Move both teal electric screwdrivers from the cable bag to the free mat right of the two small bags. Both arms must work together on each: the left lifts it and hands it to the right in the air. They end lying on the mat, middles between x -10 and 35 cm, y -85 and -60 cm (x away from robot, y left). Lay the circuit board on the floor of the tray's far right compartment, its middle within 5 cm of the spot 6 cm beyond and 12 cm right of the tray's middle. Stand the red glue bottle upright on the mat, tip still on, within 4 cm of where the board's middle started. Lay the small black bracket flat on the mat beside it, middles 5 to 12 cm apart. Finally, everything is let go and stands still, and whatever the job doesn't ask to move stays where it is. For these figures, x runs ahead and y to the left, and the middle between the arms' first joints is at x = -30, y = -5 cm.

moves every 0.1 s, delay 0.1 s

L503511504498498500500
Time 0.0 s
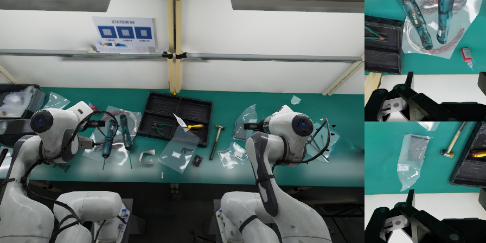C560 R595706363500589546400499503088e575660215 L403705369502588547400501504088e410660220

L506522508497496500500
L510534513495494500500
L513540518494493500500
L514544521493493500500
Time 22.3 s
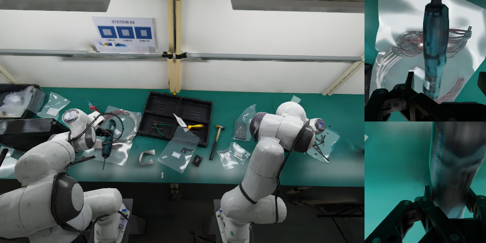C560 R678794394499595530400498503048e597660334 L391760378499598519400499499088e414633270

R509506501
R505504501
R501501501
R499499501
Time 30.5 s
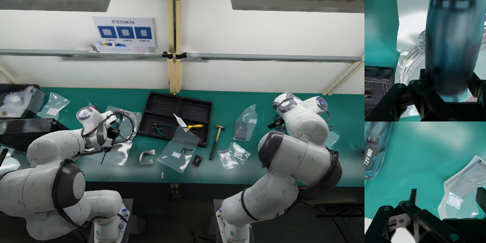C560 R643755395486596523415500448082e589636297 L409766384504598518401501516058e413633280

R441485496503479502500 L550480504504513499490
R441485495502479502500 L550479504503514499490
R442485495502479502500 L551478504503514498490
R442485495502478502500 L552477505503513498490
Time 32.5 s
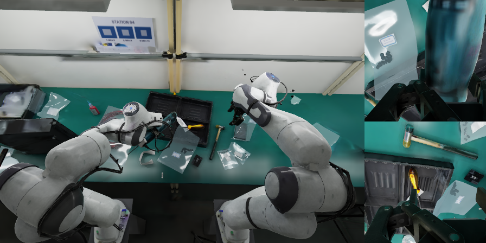C560 R572734392471596500498499400082e588633278 L473751381519597518431500573058e415633277

R449485499500478502500 L561494499500515497490
R449486500500478502500 L561495498500515497490
R449490501500477502500 L561495497501514497490
R448494502500477501500 L561496496501514497490
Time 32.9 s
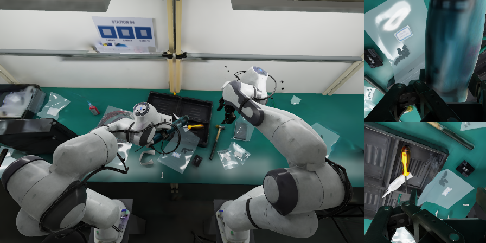C560 R559729390471596495519500402082e586633279 L486751378522596516443500582058e417633280

R449507501499480501500 L562496498501514497490
R450518500499484501500 L563496501501514497490
R456532498498490502500 L564496506500510497490
R462539498499494503500 L563497510500507497490
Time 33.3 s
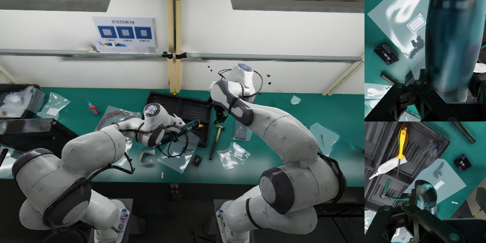C560 R545729388475596489538499407082e583633282 L501750375525596513457499590058e421633285

R472534499499497504500 L551498512500504497490
R477533497500499504500 L546499514
R479530496500500504500 L541498515
R479527496500500505500 L539497515
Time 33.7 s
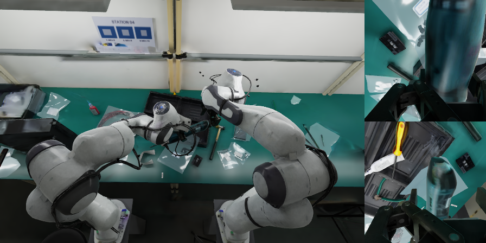C560 R540737388476596488540498408082e580633286 L510750376527596511460500592058e425634290

R479525495500499505500 L538497514
R482520496500499504500 L532497512
R484518497501500504500 L529498511
R484516497501500504500 L527498510
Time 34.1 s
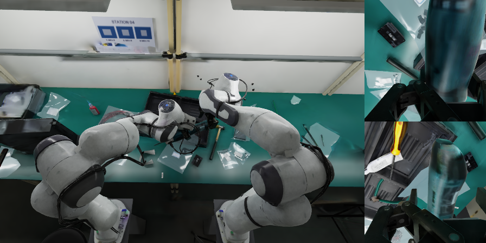C560 R538743387476596487540498408082e579634288 L516750379528595511461500592058e427635294

R484516497501500504500 L526497510
R484516497500500504500 L526497510
R484517497500500504500 L526497510
R484517497500500504500 L526498510
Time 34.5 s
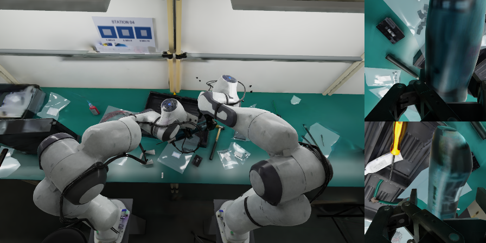C560 R537745387475596488540498408082e578634288 L519750380528595512461500592058e428636296

R485515497500500504500 L524498509
R486513498500500504500 L521498507
R487510498501500504500 L519498506
R488508498501500504500 L517498506
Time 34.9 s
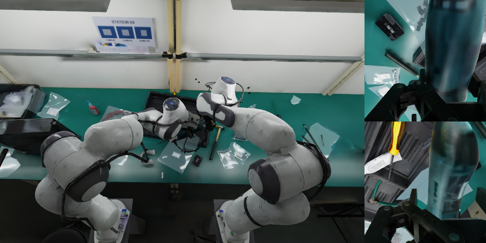C560 R536747386475596487539498408082e578634289 L520750381528595512461500592058e429636298

R488508498501500504500 L516498506
R489507498500499504500 L516498506
R491507498500499503500 L515498505
R495505499 L511500504
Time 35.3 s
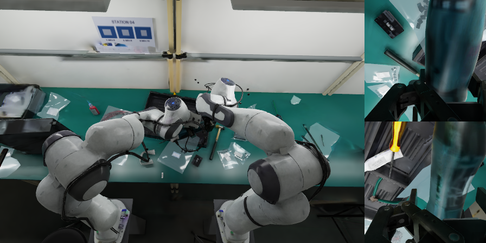C560 R534748386473596488540499408082e578634289 L522750381528595512461500592058e430637299

R498503500 L505501503
L500501502
L497500501
R501499501 L496498500
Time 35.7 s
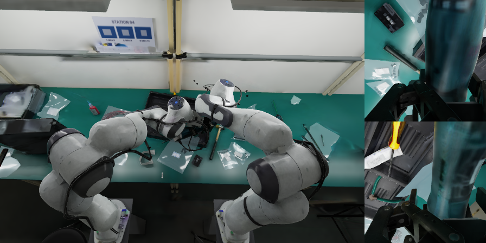C560 R533749386472595487540500408082e577634290 L525750382528595512460500592058e432637301

L497498499
L498498498
L498498498
L498498498
L498498499
L497498499
R500499500500501500460 L497498499
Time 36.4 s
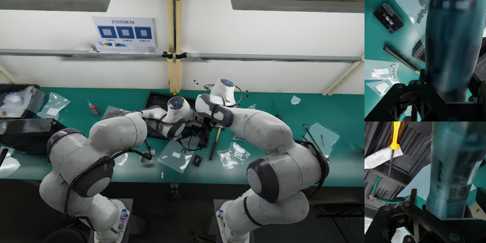C560 R533749386472595487540500408082e577634290 L525750382528595512460500592058e432638301

R500498500500501500460 L498498499
R500499500500501500460 L498498499
R500499500500500500460 L498499498
R501499500500500500460 L498499499
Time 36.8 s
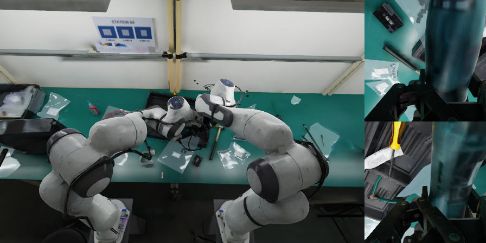C560 R533749386472595488540500408054e577634290 L525750383528595512460500592058e431637300

R501499500500500500460 L498499499
R501499500500500500460 L498499499
L498499499
L498499499
L499500499
R502500500
R502500500
R502500500
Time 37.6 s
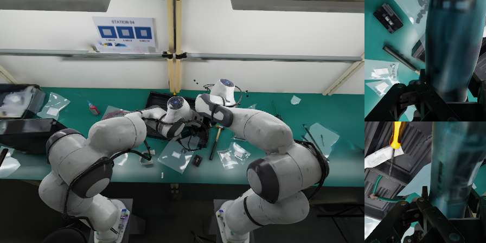C560 R532749386472595488540500408054e577634290 L524750382528595512460500591058e431637300

R502500500
R502500500 L499500499500500500530
R502500500 L499500499500500500530
R502500500 L499500499500500500530
L499503498499500500522
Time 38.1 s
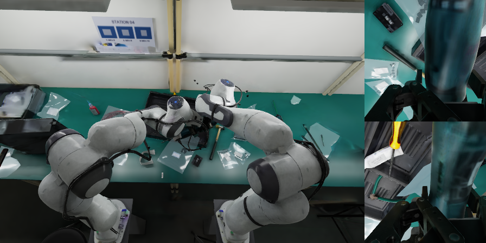C560 R533749386472595488540500408054e577634290 L525748383528595513460499591072e431637300

R510498504 L493499495498500501509
R520497508 L488492494
R533497511501500500490 L483479493
R542497513 L478468492
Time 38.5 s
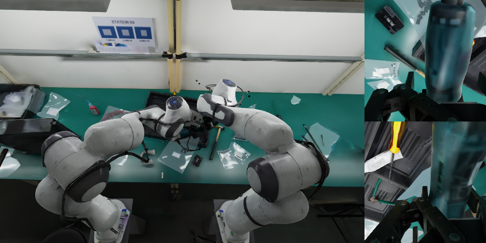C560 R537750387471595488539500408054e578634290 L522745381527595513460499592088e428636295

R546496511500508500490 L469466492498498500500
R547496510500515500490 L463470492498497500500
R546496507500521500490 L456482494497493500500
R544496503500525500490 L453494496497490500500
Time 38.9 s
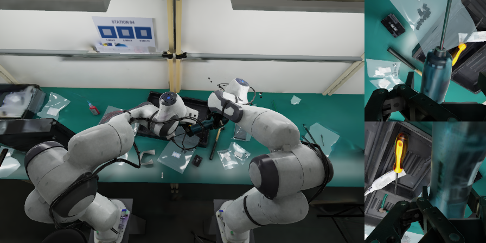C560 R552750391470595491528500404054e580634290 L513735378525596514456499590088e422634286

R542496500501526500490 L451502497496488500500
R541494497502527501490 L452506498495486500500
R540492495502527501490 L453507498495485500500
R540491494502527502490 L454505498495484500500
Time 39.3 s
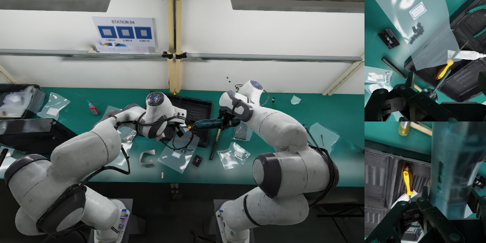C560 R565752393469595498505499400054e582634289 L499735377523596514448500585088e417633279

R541490494503527502490 L454504498496484500500
R541491495503527501490 L454503498496484500500
R541491496503527501490 L453503498496484500500
R540491497503527501490 L453503498496484501500
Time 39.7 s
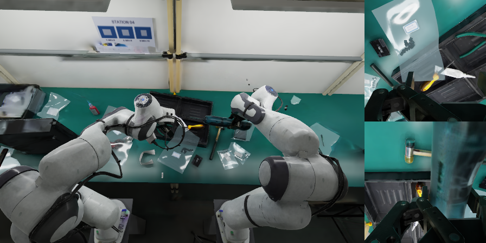C560 R581752393469595508474500403054e586634284 L483737376519597514434502575088e413633271

R541492497503527501490 L453502499496484501500
R541492497503527501490 L453502500497485501500
R541492498503527501490 L452502501497485502500
R541491498503527501490 L451502501497485502500
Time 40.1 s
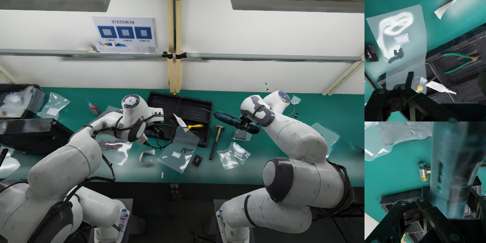C560 R595752393472594517449501414054e588633281 L469738374516598513424504565088e410634265

R541491499503527501490 L450501501497485502500
R541490499503527501490 L450501501498485502500
R541490500503527501490 L450501501498485503500
R541491500503528501490 L450501501498485503500
